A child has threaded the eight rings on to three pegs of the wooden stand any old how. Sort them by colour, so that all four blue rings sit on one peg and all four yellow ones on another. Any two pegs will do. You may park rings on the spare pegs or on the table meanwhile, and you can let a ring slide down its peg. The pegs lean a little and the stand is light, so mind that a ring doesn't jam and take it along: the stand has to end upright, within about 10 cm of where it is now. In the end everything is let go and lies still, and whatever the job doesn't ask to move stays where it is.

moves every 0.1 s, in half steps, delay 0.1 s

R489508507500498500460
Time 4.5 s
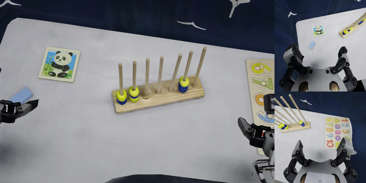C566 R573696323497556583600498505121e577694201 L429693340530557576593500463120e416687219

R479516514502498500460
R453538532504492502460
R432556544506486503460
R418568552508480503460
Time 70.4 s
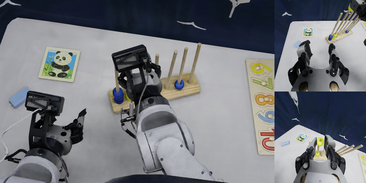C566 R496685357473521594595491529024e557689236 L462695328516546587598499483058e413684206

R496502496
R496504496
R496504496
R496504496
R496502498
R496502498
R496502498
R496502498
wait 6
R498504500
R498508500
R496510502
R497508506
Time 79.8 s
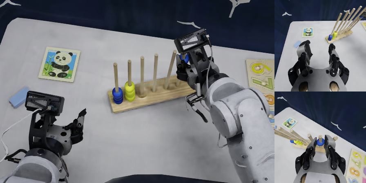C566 R528698366463547580590497543025e575684243 L462695328516546587598499483058e413684206

R503396510504500502490
R486426501
R469450493506502501504
R434476480512504501500
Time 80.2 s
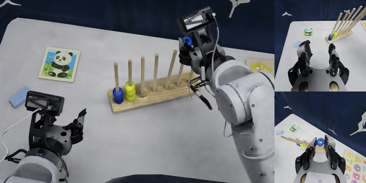C566 R526682367464544582591497542025e573683246 L462695328516546587598499483058e413684206

R407490468516504503490
R388500460520502504490
R388500460522504504504
R390502460520504504500e438522463
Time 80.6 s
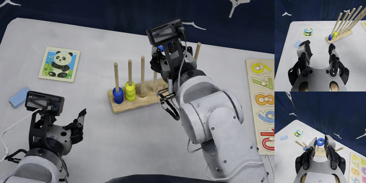C566 R505681360467529590593491536025e564687241 L462695328516546587598499483058e413684206

R392502460518502504500
R411512468512502505490
R429524474508502503490
R461526486502500502504
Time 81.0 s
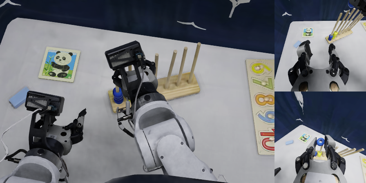C566 R489682355469520593594491534025e556689237 L462695328516546587598499483058e413684206

R481526492
R498512500
R500506500
hold
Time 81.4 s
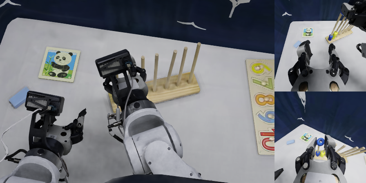C566 R487685354468521592593491534025e554689236 L462695328516546587598499483058e413684206

hold
R498500498
R495500494
R496504496
R498506500
R499506506
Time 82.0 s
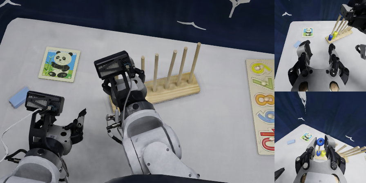C566 R486686354468521592593491535025e554689236 L462695328516546587598499483058e413684206

R499506506
R499504508
R499506508
R500510504490500497500
